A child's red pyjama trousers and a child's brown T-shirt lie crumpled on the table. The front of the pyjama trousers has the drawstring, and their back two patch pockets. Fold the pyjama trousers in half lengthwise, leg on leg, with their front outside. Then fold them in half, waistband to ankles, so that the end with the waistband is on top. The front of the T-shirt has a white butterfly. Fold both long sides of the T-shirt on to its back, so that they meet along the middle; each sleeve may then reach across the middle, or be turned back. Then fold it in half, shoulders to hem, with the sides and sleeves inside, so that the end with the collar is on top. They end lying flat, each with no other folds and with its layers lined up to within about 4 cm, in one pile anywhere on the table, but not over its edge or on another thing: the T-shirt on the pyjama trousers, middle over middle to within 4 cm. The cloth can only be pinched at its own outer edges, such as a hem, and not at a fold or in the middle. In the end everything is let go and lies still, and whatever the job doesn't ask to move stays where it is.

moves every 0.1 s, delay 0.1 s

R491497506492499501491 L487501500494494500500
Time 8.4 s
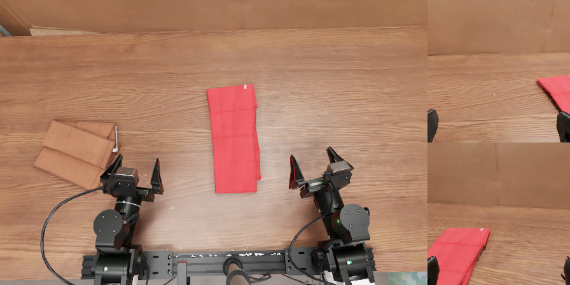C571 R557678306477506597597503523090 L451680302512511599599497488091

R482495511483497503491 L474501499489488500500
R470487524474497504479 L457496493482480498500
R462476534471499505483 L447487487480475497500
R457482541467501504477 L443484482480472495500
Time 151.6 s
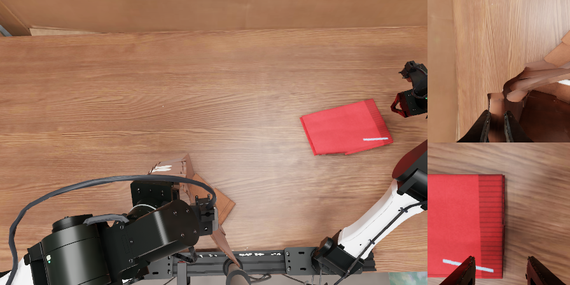C571 R630698346492597524596501527036 L479636277523575563502564423012

hold
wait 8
L501494503500501496490
L501489505500501493490
L502480507500503488490
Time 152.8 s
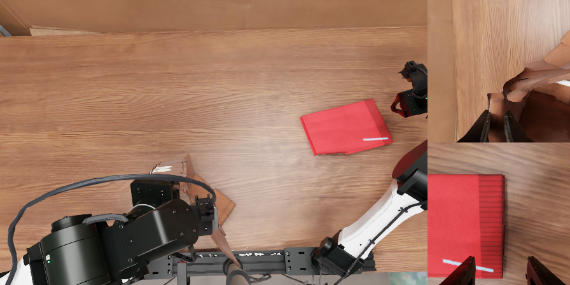C571 R630698346492597524596501527036 L480635278524575562504563423012

L501473508501504485490
L502470507501506484490
L504470505500508484490
L506471505500510484490
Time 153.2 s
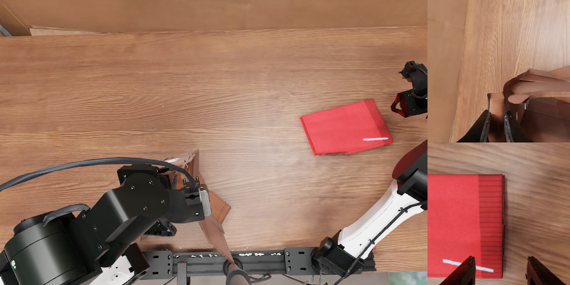C571 R630698346492597524596501527036 L478626282535569564517562424012

L509472505500511483490
L511478507500512484490
L512483509500513485490
L512495515500513488490
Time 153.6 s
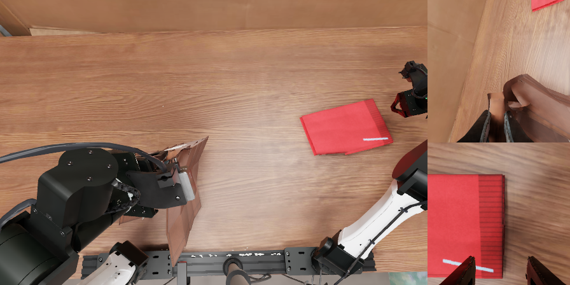C571 R630698346492597524596501527036 L477619286547561564526559424012

L512504521500513491490
L511521529499513495490
L510534535497513497490
L508543539496512500490
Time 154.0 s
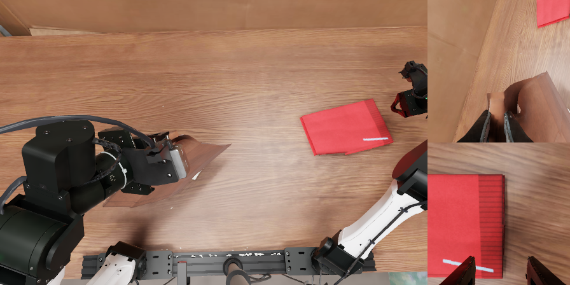C571 R630698346492597524596501527036 L478621297555557561526558423012

L505546539496511501490
L503548540496510502490
L502546538497509502490
L501548538496509502490
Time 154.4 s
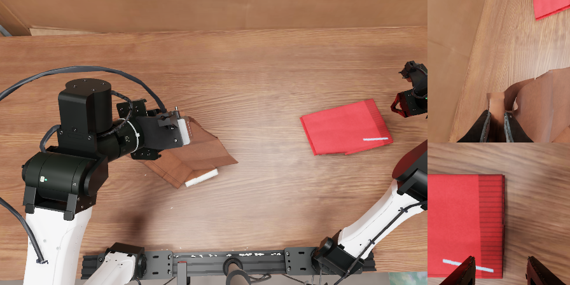C571 R630698346492597524596501527036 L478636313557561555519555419012

L500550538495508503490
L499550539495508504490
L499549538496508504490
L498550538496507504490
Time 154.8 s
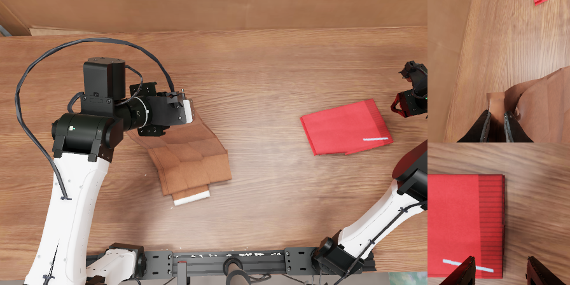C571 R630698346492597524596501527036 L478650327557567548512551415012

L498551537496506504490
L497552537496506505490
L496551537496505506490
L495547539498504506490
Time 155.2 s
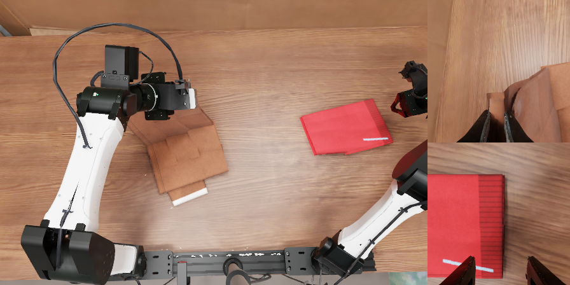C571 R630698346492597524596501527036 L478668339555573540505545411012

L494542542500503507490
L492541543501502508490
L492543543500501508490
L492545543500501509490
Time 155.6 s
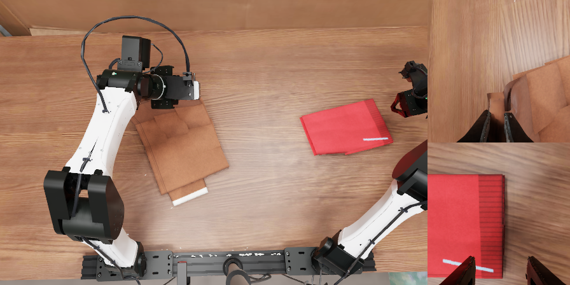C571 R630698346492597524596501527036 L478683353551578537500543410012

L492546543500501509490
L492545542501502509490
L493545541501502510490
L494543538501502510490
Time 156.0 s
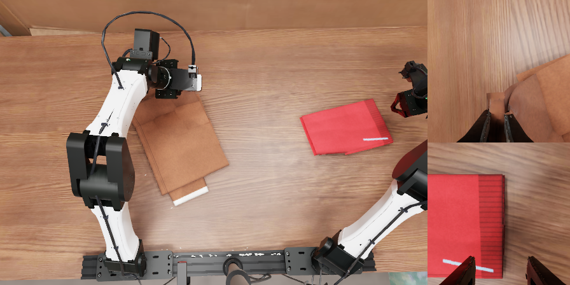C571 R630698346492597524596501527036 L476698367544583535495541409012

L494542536501501510490
L494540532501501509490
L495539529501501509490
L496538526501502509490
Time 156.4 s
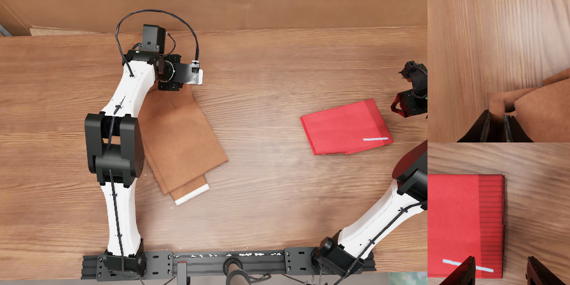C571 R630698346492597524596501527036 L474711379536586536493541409012

L497538524501502508490
L498527514500502506490
L499516505500502504490
L500508501500502503490
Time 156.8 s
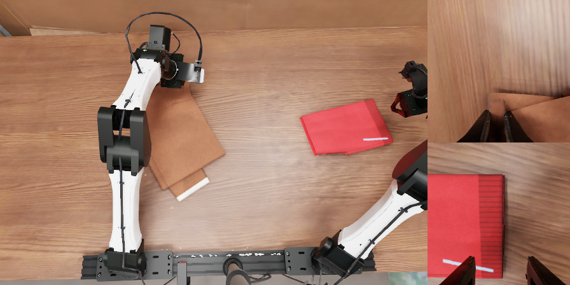C571 R630698346492597524596501527036 L473719384531588536490541409012

L501505501
L502505500
L502507499
L501507498
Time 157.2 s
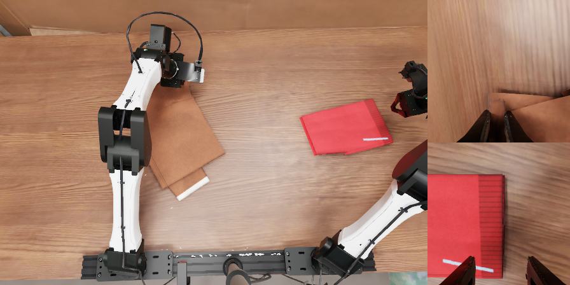C571 R630698346492597524596501527036 L473718385531588537489542410012

L501506498
L500504499
L500503499
hold
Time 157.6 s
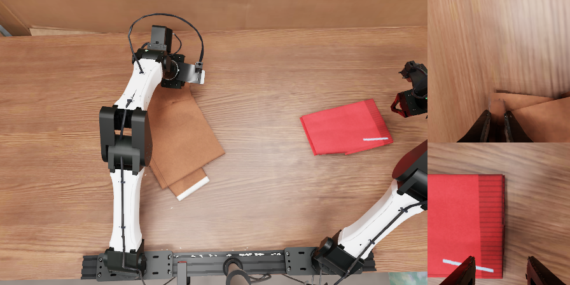C571 R630698346492597524596501527036 L473720385530588536488541410012

hold
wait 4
L501500502499500500519
L501500504499500500519
L501491505500500499514
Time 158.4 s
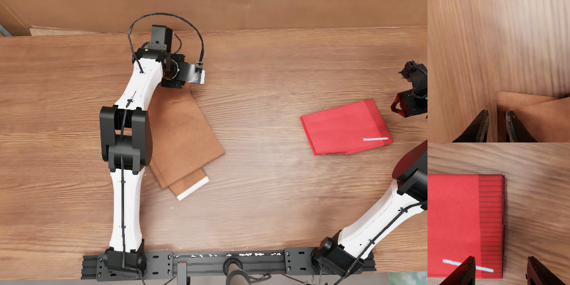C571 R630698346492597524596501527036 L473719386530588536488542410029

L501485503
L496470499
L491456497
L480450491502495499500
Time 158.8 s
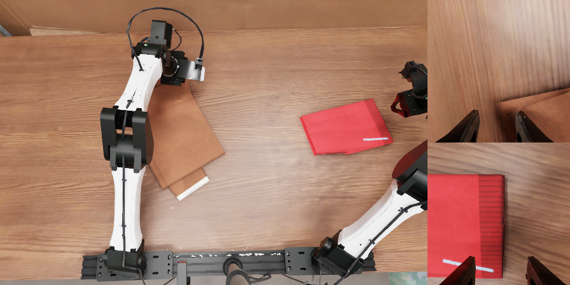C571 R630698346492597524596501527036 L473717383530590531487536408029

L472439488503492498500
L456436481503484497505
L444441475501477497505
L438456469498470497500
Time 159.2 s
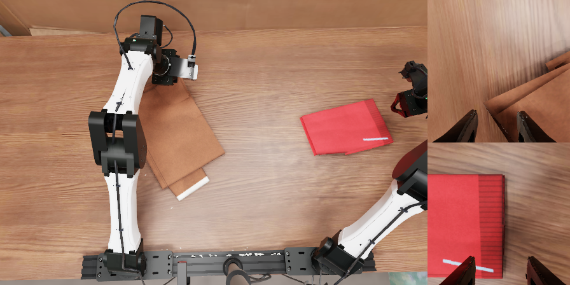C571 R630698346492597524596501527036 L463705377527591532496534406034

L438467466497466497500
L439473463496464496500
L440473461496463496500
L440472459497463496500
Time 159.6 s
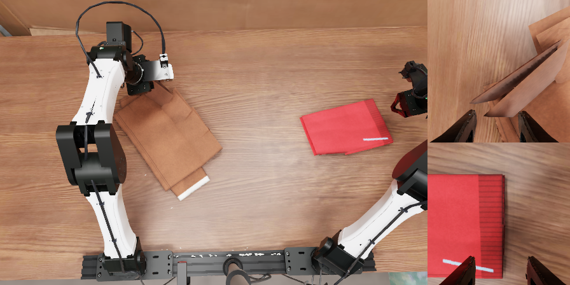C571 R630698346492597524596501527036 L445700365518593532527526407034

L442472457498463497500
L444474454498462497500
L446476452498462497500
L448478449497462497500
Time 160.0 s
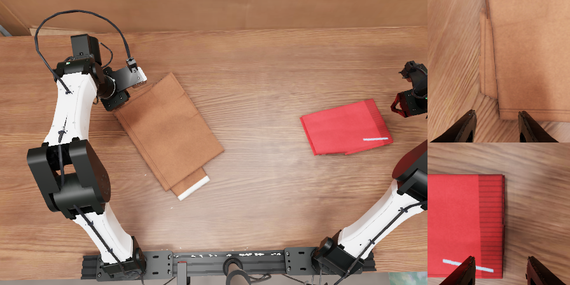C571 R630698346492597524596501527036 L427696352509595531558521421034

L450480446497461497500
L453481444498461497500
L455482442498461497500
L457483440498461497500
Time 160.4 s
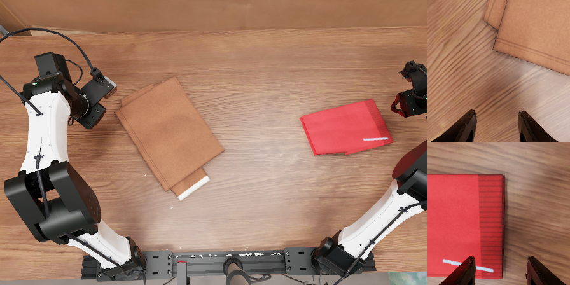C571 R630698346492597524596501527036 L411693335501596527584514447034

L458484439498461498500
L461486438498460498500
L463487437498460498500
L467489435498459498500
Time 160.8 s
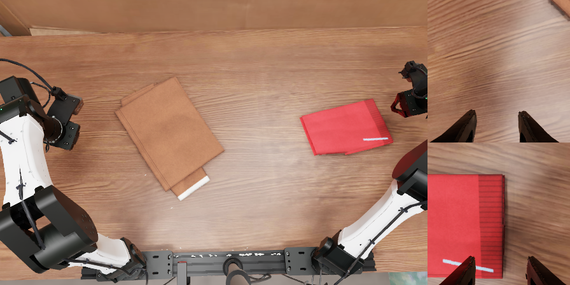C571 R630698346492597524596501527036 L398690316494598520598509483034

L469490434498459499500
L471490433498459499500
L472491433498458500500
L482493453499470500500
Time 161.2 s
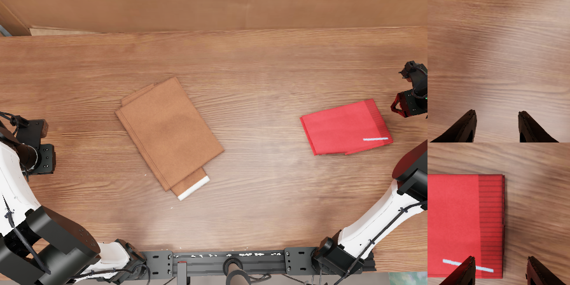C571 R630698346492597524596501527036 L387688295491599513597506523034

L494494474500482501500
L501495489501492501500
L503495491501494501500
L503495491501495501500
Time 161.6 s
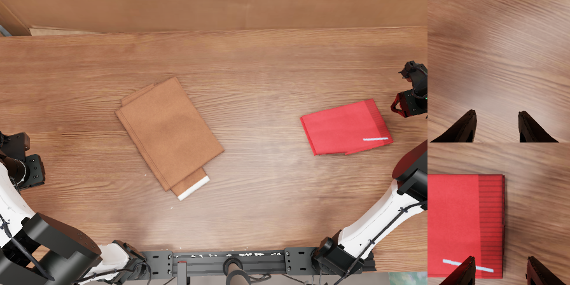C571 R630698346492597524596501527036 L385688291489599510594507534034

L503495492501496502500
L501496493501496502500
L500498495
L499500497
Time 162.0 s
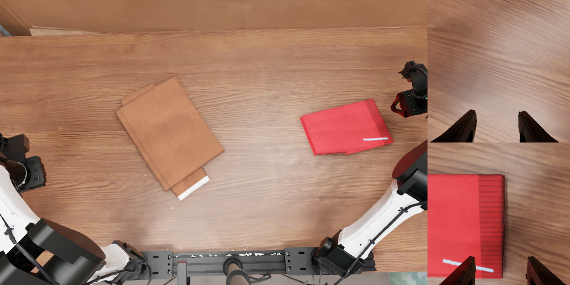C571 R630698346492597524596501527036 L386687289488599511592507538034

hold
hold
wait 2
R486501503
R472502506499499500500
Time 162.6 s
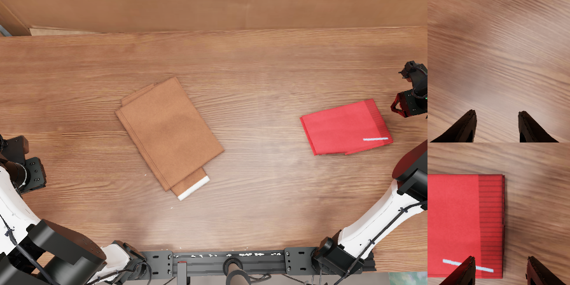C571 R630699346492597524596501527036 L386687289488599510592507538034

R452502508499498500500
R437495513500497499500
R430489514502498498500
R432489513502499498500
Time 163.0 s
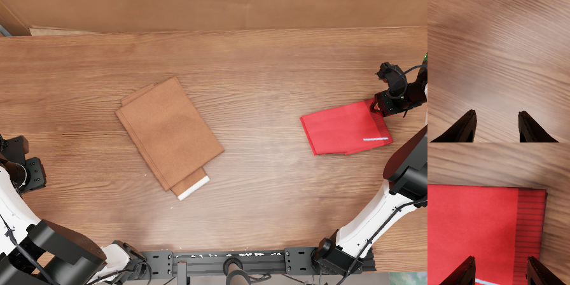C571 R611703349489597520594504533036 L386687289488599510592507538034

R434492508501501499495
R435494506501501499495
R434495504501501499500
R434493504
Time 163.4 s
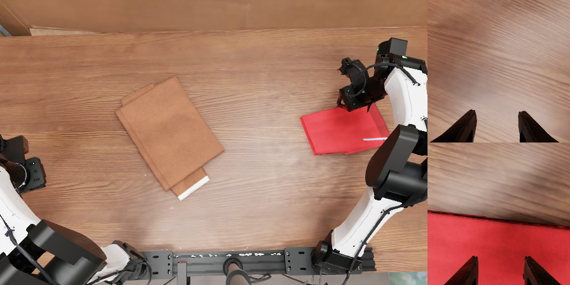C571 R588704352488597519592504538031 L385687289488599510592507538034

R434493502502502498500
R435493501503502498500
R435494498503502499500
R435494497503502499500
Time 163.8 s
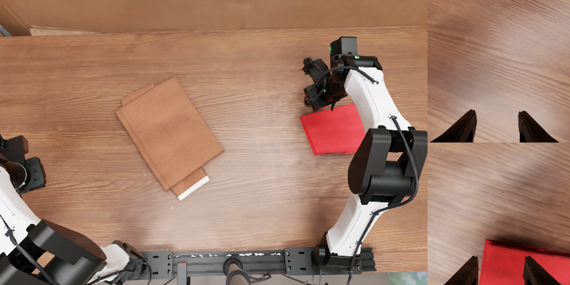C571 R564705353488597519591503542031 L385687289488599510592507538034

R436493495503502500494
R435493494503502500494
R436493492503503500500
R436494492503503500500
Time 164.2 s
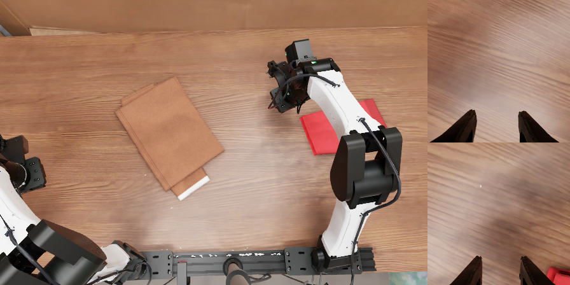C571 R541706351487597519589503546026 L385687289488599510592507538034

R436494492503503500500
R436494493503503501500
R435495494504502501500
R435499491503502501500
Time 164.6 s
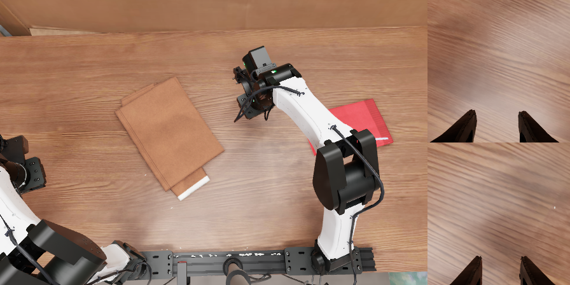C571 R515704345484597520587504549026 L385687289488599510592507538034

R435501489502502501500
R435500488502502501500
R436501485502502501500
R437503482502502501500
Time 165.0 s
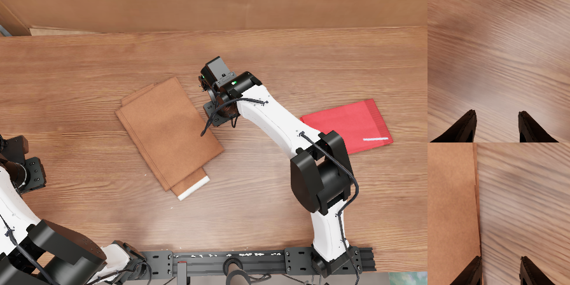C571 R495705341482596521585505552026 L385687289488599510592507538034

R438505479502502501500
R439506478502502501500
R439507476501502501500
R440507475501502502500
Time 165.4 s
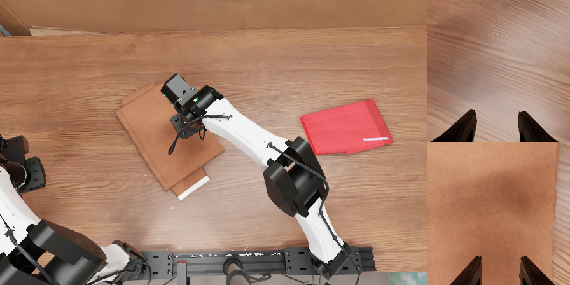C571 R474707332479596521583506555026 L385687289488599510592507538034

R440508473502502502500
R441507472502502502500
R441506471502502502500
R441505470502501503500
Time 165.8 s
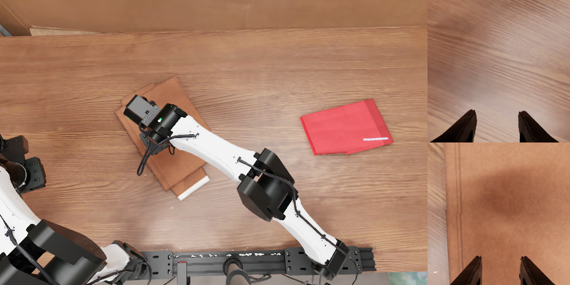C571 R453709322476595520581508558026 L385687289488599510592507538034

R461503481502502502500
R482502493502503501500
R497500502502504500500
R501499507502504500500
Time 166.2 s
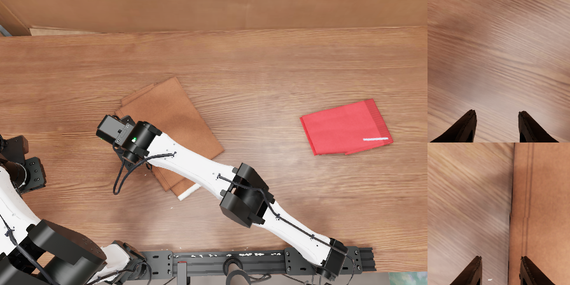C571 R443710314474595519580510559026 L385687289488599510592507538034

R501499506502504500500
R501499506502503500500
R501500505502503499500
R501501504
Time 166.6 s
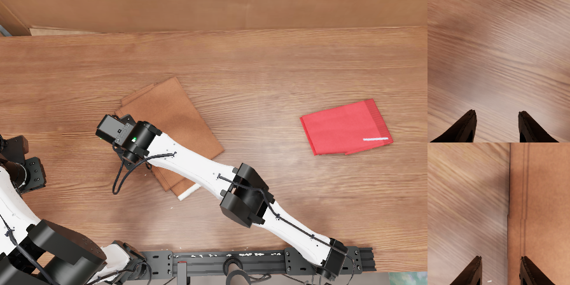C571 R443710315474594521581509557026 L385687289488599510592507538034

R501502502
R501503501
R501503500
R501502500
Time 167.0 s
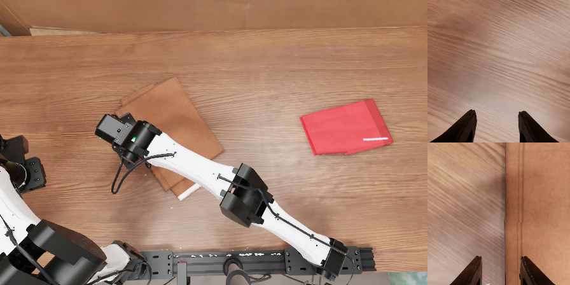C571 R443710316475594522582508556026 L385687289488599510592507538034

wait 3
R500506501
R500512503
R500521504
R501529505
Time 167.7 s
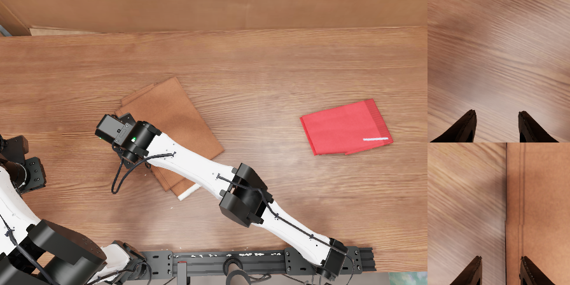C571 R442711317474594523582509556026 L385687289488599510592507538034

R503530504
R504528503
R504522501
R504517500
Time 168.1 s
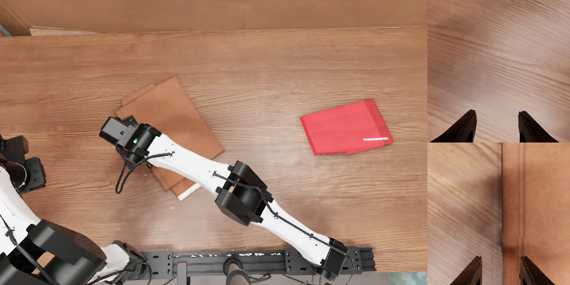C571 R442718318475594523583509556026 L385687289488599510592507538034

R502514500
R502514500
R503513500499499499474
R503512499499499499474
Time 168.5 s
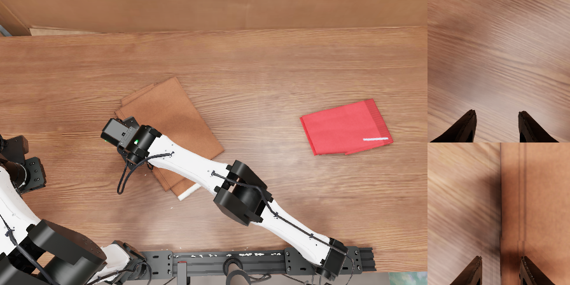C571 R442720318474594523583509556012 L385687289488599510592507538034

R503510499499499499489
R503507499499498499489
R502506499499498499489
R502506499
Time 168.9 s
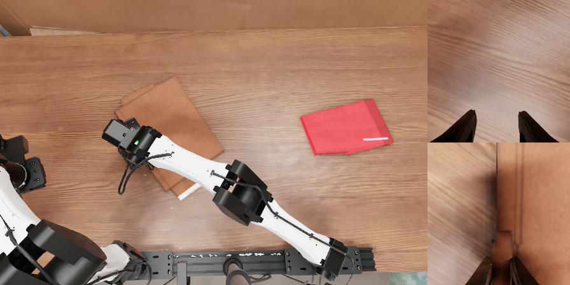C571 R442721318475594523583509556012 L385687289488599510592507538034

R502506499
R502506499
R503505499
R503505499
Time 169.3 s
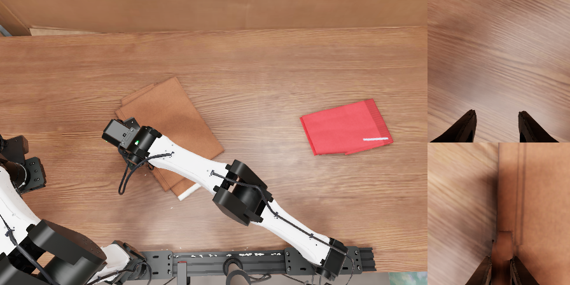C571 R442721318474594523582509557012 L385687289488599510592507538034

R504505499
R504505499
R504505499
R504505499
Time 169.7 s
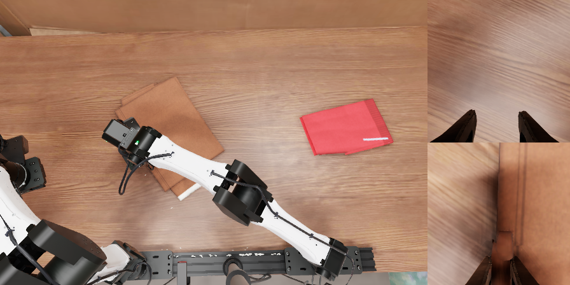C571 R442721318474594523582509557012 L385687289488599510592507538034

R505492499500501500490
R506478499502503501490
R509457499503505502490
R509436499504506505490
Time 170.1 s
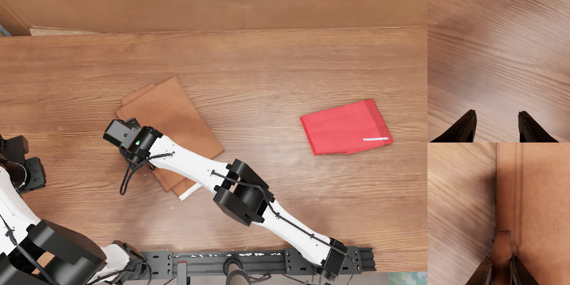C571 R444721317476594522582508556012 L385687289488599510592507538034

R511417501505508509490
R512403504505509512490
R519402506503509513490
R525409506501509514490
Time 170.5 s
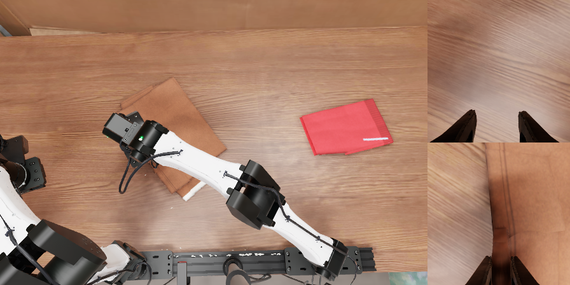C571 R449702318473593525585510552012 L385687289488599510592507538034

R532418504498509514490
R538424500496508513490
R542430498494507513490
R544434496493506513490
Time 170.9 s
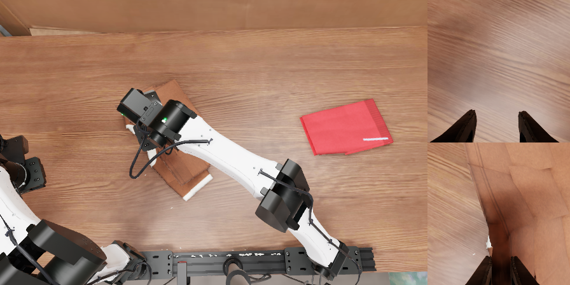C571 R462683321468591526588519543012 L385687289488599511592507538034

R549442495492505514490
R551447495491504514490
R554455494492503514490
R554461493494503515490
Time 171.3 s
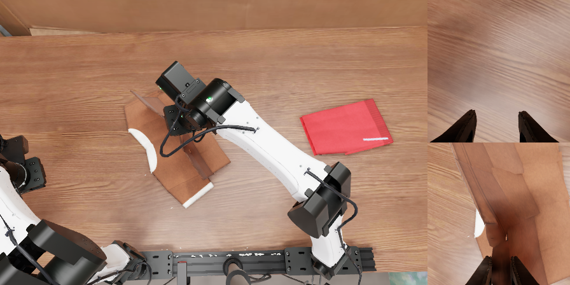C571 R481672324462590520590530532012 L385687289488599511592507538034

R555471492496502515490
R554476493498502516490
R553485494499501516490
R552491494500501516490
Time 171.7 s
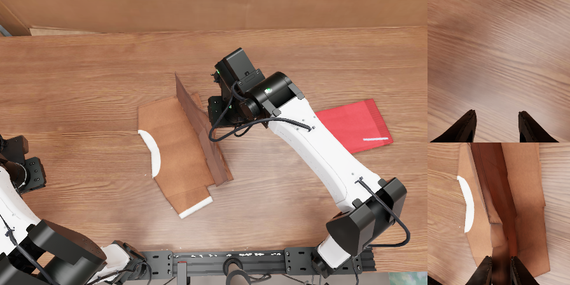C571 R503671325454587518588542521012 L385687289488599511592507538034

R548500494500500515490
R545506494501500514490
R540513494502500512490
R538518494503500511490
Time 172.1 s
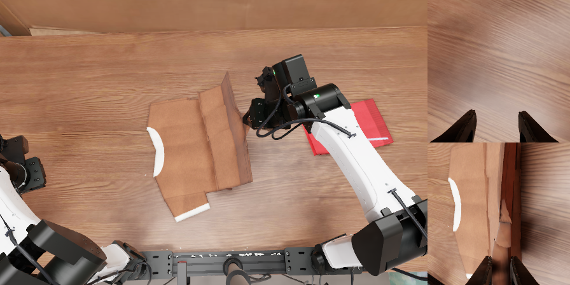C571 R523680326447583519585551513012 L385687289488599511592507538034

R533523495504500509490
R530527497504500507490
R524530497505500505490
R520532499505500504490
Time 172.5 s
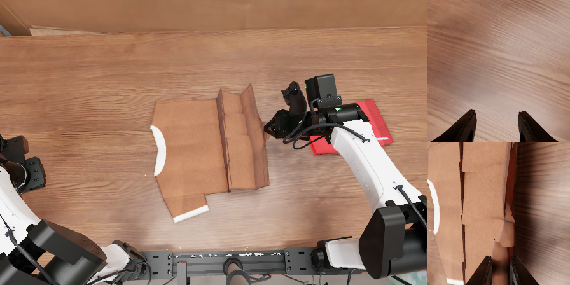C571 R536694325444580523583555508012 L385687289488599511592507538034

R515534499504501503490
R511536499502502503490
R505536498500502503490
R501534498500503503490
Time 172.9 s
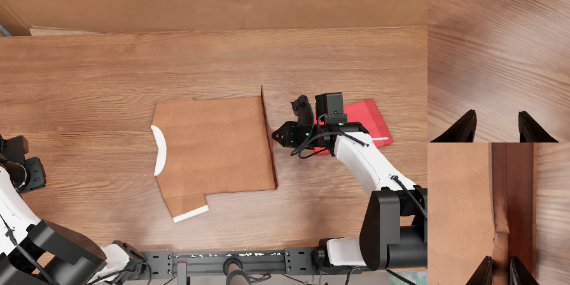C571 R542710326444578529582556508012 L385687289488599511592507538034

R499521497499502502490
R499508497498502501490
R499496503
R499494504
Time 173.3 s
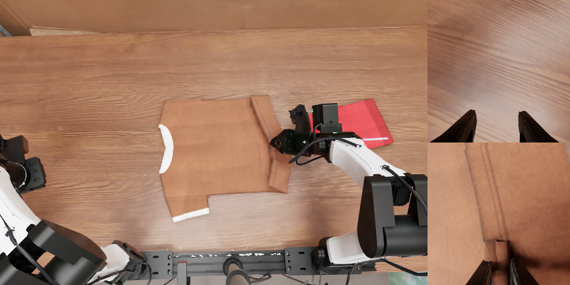C571 R542715324444578528582557506012 L385687289488599511592507538034

R499494504
R499494504
R499495504
R499495504
